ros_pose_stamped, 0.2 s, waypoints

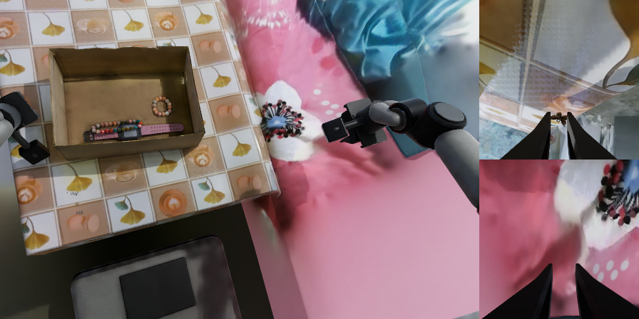R 349 -483 175, 0 1 -100, 100 7 0, 21. L 587 217 33, 57 -4 -82, -28 93 -24, 14. Camera 213 5 798, 19 -32 -93, -26 -93 27
right_pose: {position: {x: 0.3488, y: -0.4828, z: 0.1750}, orientation: {x: -0.680, y: -0.733, z: -0.002, w: 0.003}}
right_gripper: {position: 0.0208}
left_pose: {position: {x: 0.5869, y: 0.2169, z: 0.0325}, orientation: {x: -0.175, y: 0.937, z: -0.074, w: 0.292}}
left_gripper: {position: 0.0141}

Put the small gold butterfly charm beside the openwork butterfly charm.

right_pose: {position: {x: 0.3487, y: -0.4829, z: 0.1749}, orientation: {x: -0.680, y: -0.733, z: -0.001, w: 0.003}}
right_gripper: {position: 0.0207}
left_pose: {position: {x: 0.5860, y: 0.2142, z: 0.0261}, orientation: {x: -0.173, y: 0.938, z: -0.078, w: 0.291}}
left_gripper: {position: 0.0086}
